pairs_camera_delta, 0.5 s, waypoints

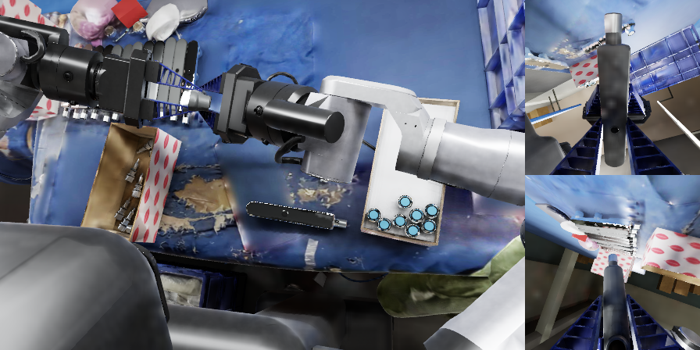R -103 -133 637, -64 -28 72, -19 96 21, 33. L -110 -124 599, 98 16 15, 19 -96 -21, 29. Camera 707, -29 -21 -93

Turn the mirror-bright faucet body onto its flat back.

R: position x=+0 y=+0 z=+0 rotation rx=+0.0 ry=+0.1 rz=-0.1 grip=-33 | L: position x=+0 y=+0 z=+0 grip=+18
